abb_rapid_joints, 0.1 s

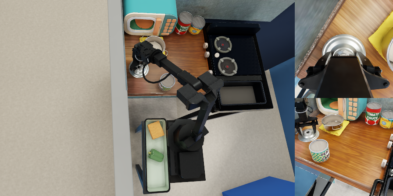R joints 32 24 7 0 57 -8, 309 192 87, 1 1 -100, 64 -77 0, 49. Camera -1 251 770, 23 -13 -96, -3 -99 13
MoveAbsJ [31.6,24.1,7.3,-0.1,56.7,-8.3], vmax, fine, tool0;
g_MoveTo 49.1;

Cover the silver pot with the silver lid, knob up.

MoveAbsJ [31.7,24.4,7.4,-0.1,56.5,-8.3], vmax, fine, tool0;
g_MoveTo 48.9;
